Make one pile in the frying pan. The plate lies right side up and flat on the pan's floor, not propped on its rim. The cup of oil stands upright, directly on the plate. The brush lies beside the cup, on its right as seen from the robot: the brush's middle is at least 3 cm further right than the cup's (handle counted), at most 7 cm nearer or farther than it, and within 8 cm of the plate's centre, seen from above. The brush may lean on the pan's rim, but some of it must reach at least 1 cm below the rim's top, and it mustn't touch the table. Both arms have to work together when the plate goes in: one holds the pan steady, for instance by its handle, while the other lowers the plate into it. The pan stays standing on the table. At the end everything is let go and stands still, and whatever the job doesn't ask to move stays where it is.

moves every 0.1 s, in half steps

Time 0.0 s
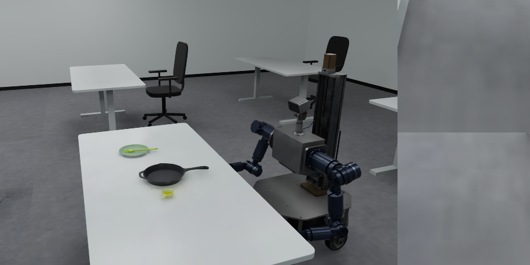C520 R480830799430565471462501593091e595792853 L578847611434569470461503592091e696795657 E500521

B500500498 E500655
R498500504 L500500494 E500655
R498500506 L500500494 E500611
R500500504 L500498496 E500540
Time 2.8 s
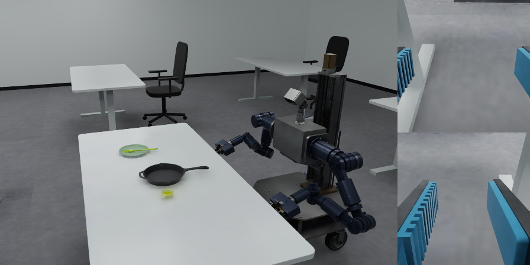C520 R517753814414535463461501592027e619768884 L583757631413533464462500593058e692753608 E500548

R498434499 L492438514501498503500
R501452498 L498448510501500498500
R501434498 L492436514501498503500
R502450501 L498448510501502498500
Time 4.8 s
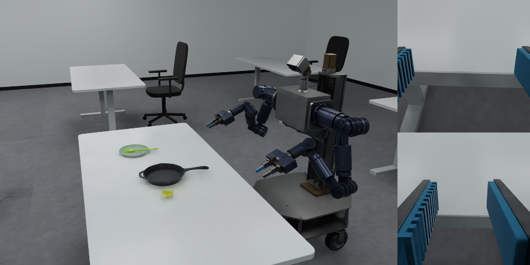C520 R515696812416540464461501592027e600719877 L576699643415539464461501592058e674719635 E500548

R479436487503498493500 L486434507505502493500
R469440485506500490500 L479434504508504486500
R453426478509500478500 L468414504512502472500
R444404474509500478500 L456394508514500471500e311396584
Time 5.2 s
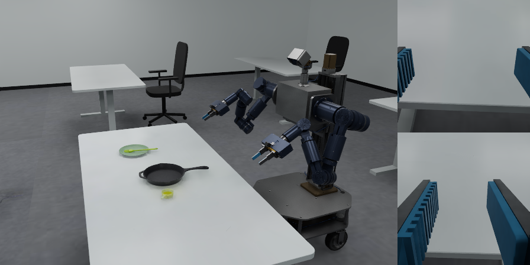C520 R507681808422552467461500592027e573702863 L571683645422553468463500593058e649701640 E500548

R444406474509500478500 L453400509515500469500e330380585
R447414476508500480500 L455406509517500470500
R454422476508498482500e413380455 L461412505513502473500
R466442484506498485500e443406481 L472434506510500480500
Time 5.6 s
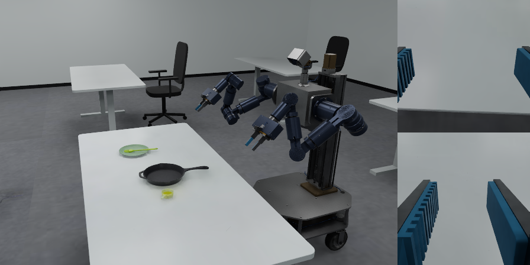C520 R497667803430565470461500592027e549680849 L563667645434571474463500593058e624678652 E500548

R475456492504500491500 L479452504506500485500
R487478495 L488476502503500493500
R497492497 L497490501
hold
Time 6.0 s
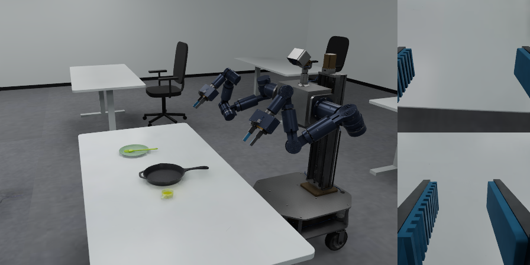C520 R494661802432568471461500592027e545672847 L560661646439576475462500593058e619669653 E500548

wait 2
B505500500
B510501500
B515501500
B519502500
B520502500
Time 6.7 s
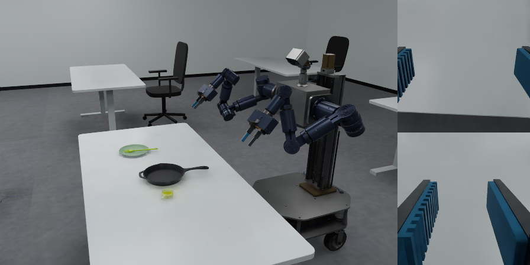C520 R491661801432568471461500592027e542672846 L557661644439576475462500593058e617669652 E500548

B521502500
B520503500
B520503500
B520503500
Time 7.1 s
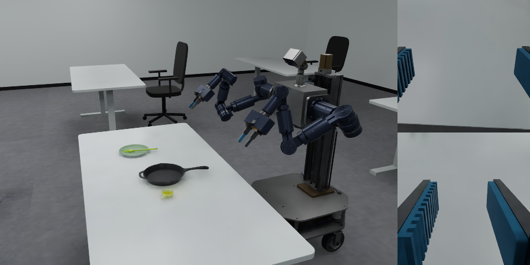C520 R486661799432568471461500592027e538672843 L553661642439576475462500593058e612669650 E500548

B520503500
B520503500
B520503500
B520503500
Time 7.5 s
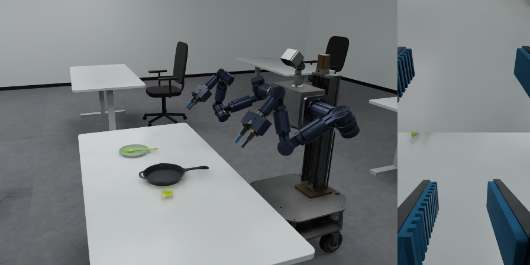C520 R482661796432568471461500592027e534672841 L548661640439576475462500593058e608669647 E500548

B520503500
B521503500
B521502500
B521502500
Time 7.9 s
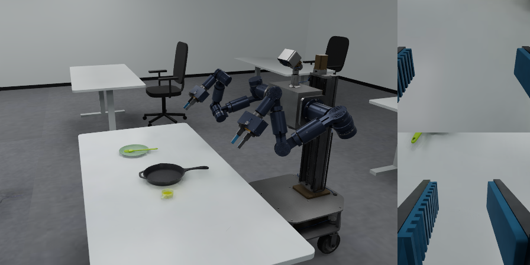C520 R477661794432568471461500592027e529672838 L544661637439576475462500593058e603669645 E500548

B520503500
B520503500
B520503500
B520503500
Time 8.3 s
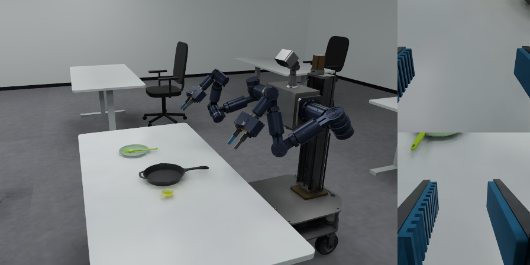C520 R473661791432568471461500592027e525672836 L539661635439576475462500593058e599669642 E500548

B520503500
B520503500
B520503500
B520503500
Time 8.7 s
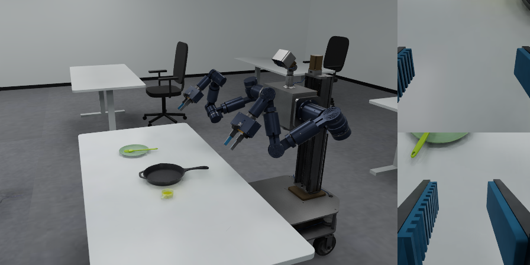C520 R469661789432568471461500592027e520672834 L535661632439576475462500593058e594669640 E500548

B520503500
B520503500
B521503500
B521502500
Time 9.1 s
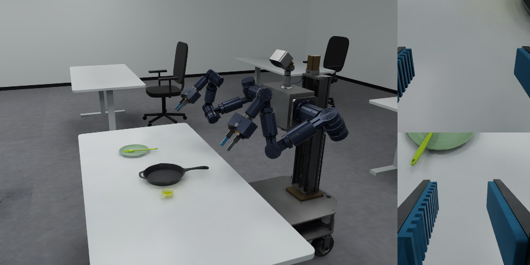C520 R465661787432568471461500592027e516672832 L531661630439576475462500593058e591669638 E500548

B521502500
B520502500
B520503500
B520503500
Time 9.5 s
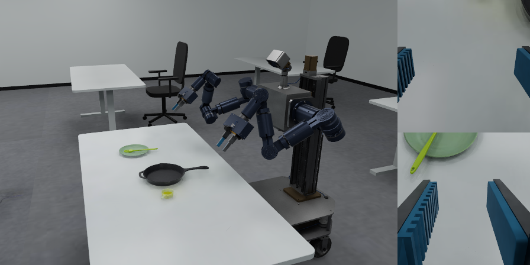C520 R460661784432568471461500592027e511672829 L526661628439576475462500593058e585669635 E500548

B520503500
B520503500
B520503500
B520503500
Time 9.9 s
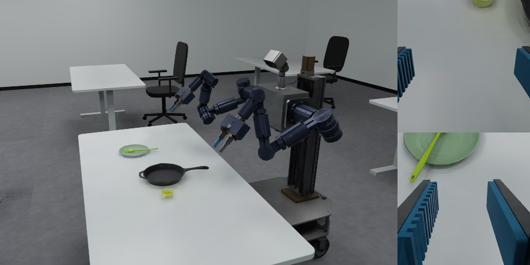C520 R455661782432568471461500592027e507672827 L522661625439576475462500593058e581669633 E500548

B520503500
B520503500
B520503500
B520503500
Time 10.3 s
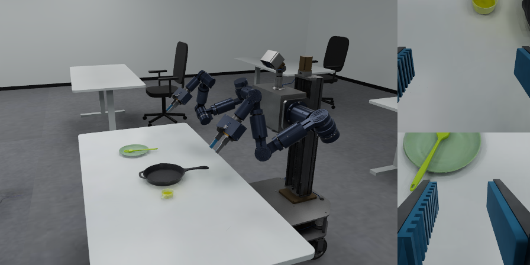C520 R451661779432568471461500592027e502672824 L517661623439576475462500593058e577669631 E500548

B521503500
B521503500
B521503500
B520503500
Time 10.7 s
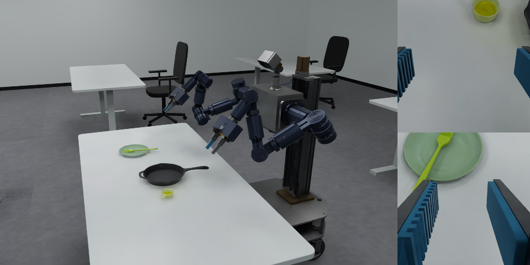C520 R446661777432568471461500592027e498672822 L513661620439576475462500593058e572669628 E500548

B520503500
B520502500
B520502500
B520502500
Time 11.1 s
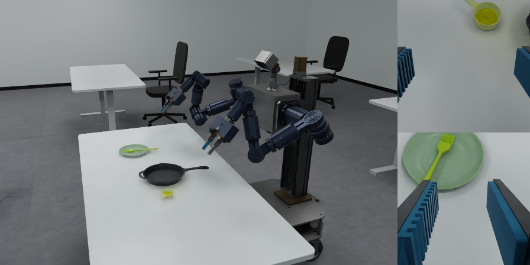C520 R442661775432568471461500592027e493672819 L508661618439576475462500593058e568669626 E500548

B520503500
B520503500
B520503500
B520503500
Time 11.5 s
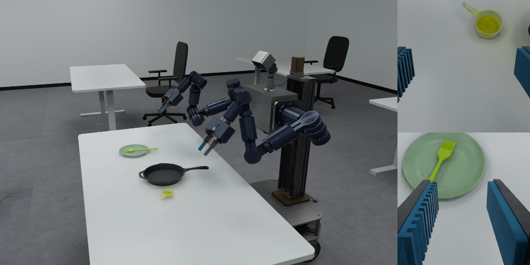C520 R437661772432568471461500592027e489672817 L504661616439576475462500593058e563669623 E500548

B520503500
B520503500
B521503500
B521503500
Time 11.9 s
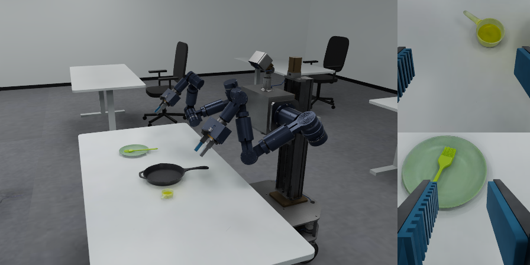C520 R434661770432568471461500592027e485672815 L500661614439576475462500593058e559669621 E500548

B521503500
B520503500
B520503500
B520503500
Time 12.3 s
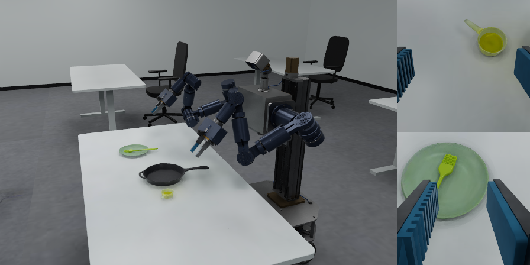C520 R428661767432568471461500592027e480672812 L495661611439576475462500593058e554669618 E500548

B520503500
B520503500
B515502500
B510502500
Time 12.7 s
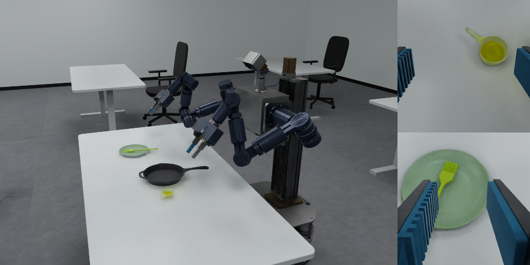C520 R424661765432568471461500592027e476672810 L491661609439576475462500593058e550669616 E500548

B506501500
hold
hold
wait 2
L496502509500502500500e500500500
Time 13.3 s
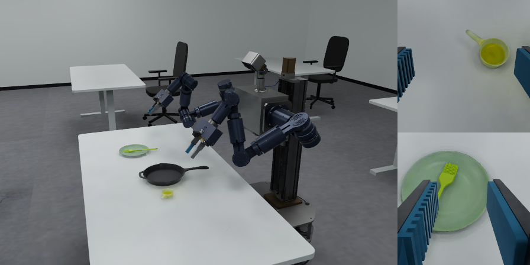C520 R424661765432568471461500592027e475672809 L490661609439576476462500593058e549669616 E500548

L488514534503508497500e500500500
L480530568508514492500e499502502
L479546597512518488500e498502504
L487564620517520481500e500502506
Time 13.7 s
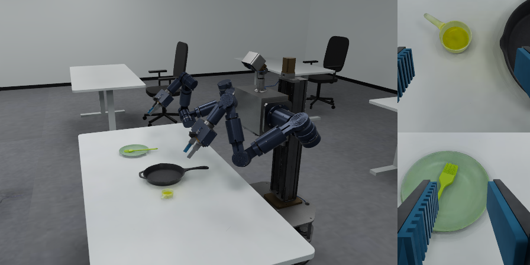C520 R424661765432568471461500592027e475672809 L486669625442581488472494596057e549669617 E500548

L502580635519520475500e500504506
L523592642519518469500e500504506
L545596636520514463500e500504506
L563594624519510460500e500504506
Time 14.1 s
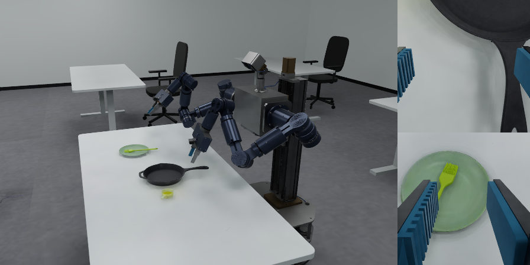C520 R424661765432568471461500592027e475672809 L493688655463593507480485597057e549670618 E500548

L573584606516506461500e500506504
L571570584512502466500e500506504
L559550557509500473500e501504503
L536528533505500483500e501502503
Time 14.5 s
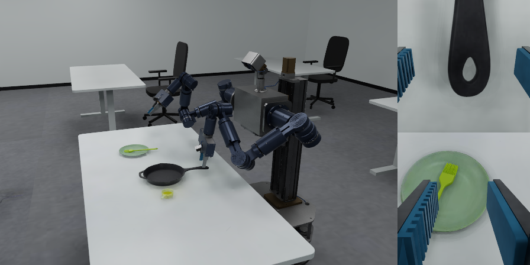C520 R424661765432568471461500592027e475672809 L506701671485598515478482596057e549671619 E500548

L514510512500500494500e499500502
hold
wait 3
R498500499e499498502
R493502497496504500500e500500511
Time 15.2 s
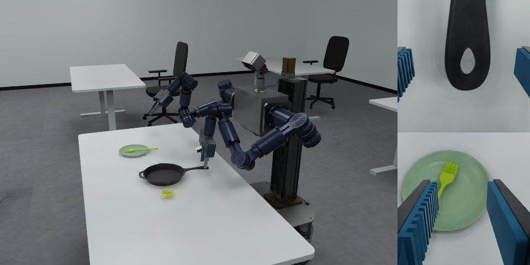C520 R423661765432568472462501592027e475672810 L507702671487598515477482596057e549671619 E500548

R486506492489506500500e503504525
R479510489484508498500e503506538
R474516485479510498500e505506550
R473524482477512497500e508508558
